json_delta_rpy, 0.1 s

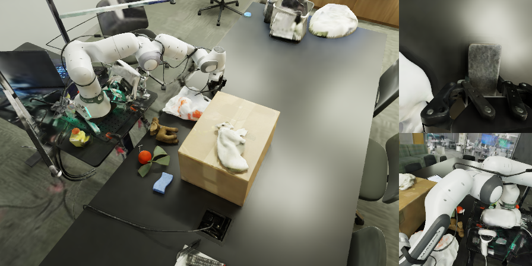R 444 617 18, -2 2 -100, 59 81 0, 51. Camera 1049 -654 1341, -31 53 -79, 86 50 0

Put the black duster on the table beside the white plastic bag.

{"arm": {"grip": 0.88}}
